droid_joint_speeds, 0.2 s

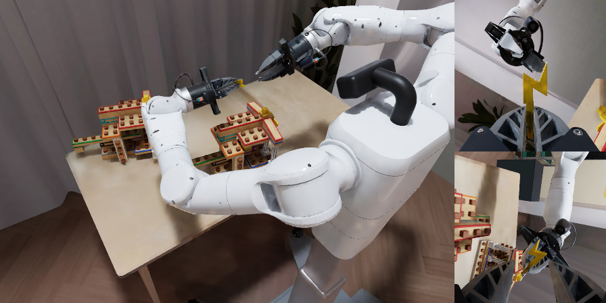R joints 39 -28 -41 -104 -6 -46 5, 430 -52 390, 14 88 -45, -7 46 88, 35. L joints 35 -60 -43 -60 -45 -57 -76, 481 6 360, -16 -98 8, -51 1 -86, 6. Camera -238 542 957, 57 -40 -71, -58 -82 0

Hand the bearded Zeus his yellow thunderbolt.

[0.12, -0.04, 0.16, -0.05, -0.53, -0.07, 0.02, 0.59, 0.07, -0.06, -0.18, 0.00, 0.06, 0.05, -0.10, 1.00]
